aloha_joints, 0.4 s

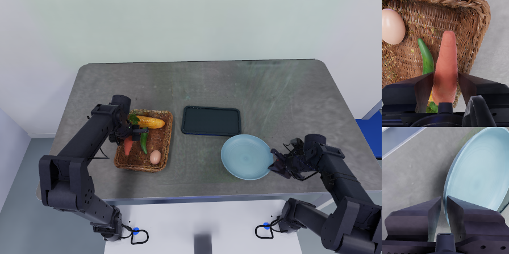R joints -19 60 32 -51 -29 17, 191 -273 69, 30 47 -83, 45 70 55, 6. L joints -8 84 64 -51 -2 -9, 318 265 108, 27 1 -96, -3 100 0, 35. Camera -163 44 877, 56 -2 -83, -4 -100 0
[-0.143, 1.474, 1.114, -0.895, -0.040, -0.161, 0.40, -0.338, 1.046, 0.555, -0.886, -0.509, 0.291, 0.07]

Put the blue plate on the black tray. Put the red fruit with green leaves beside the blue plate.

[-0.144, 1.469, 1.117, -0.895, -0.042, -0.161, 0.00, -0.334, 1.044, 0.555, -0.882, -0.519, 0.294, 0.00]
